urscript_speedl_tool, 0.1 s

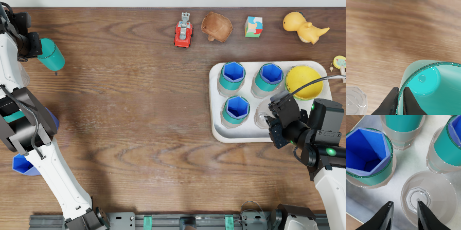R 277 754 250, -28 73 62, 87 -8 49, 24. L -432 800 487, -6 91 41, 98 -1 18, 6. Camera 906, 1 95 32, 100 -1 0

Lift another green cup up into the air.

speedl(in_tool([0.004, 0.001, 0.002, 0.00, 0.00, 0.00]), a=5) # right
rq_move(188) # right
speedl(in_tool([0.030, -0.001, -0.046, 0.00, 0.11, 0.00]), a=5) # left
rq_move(255) # left
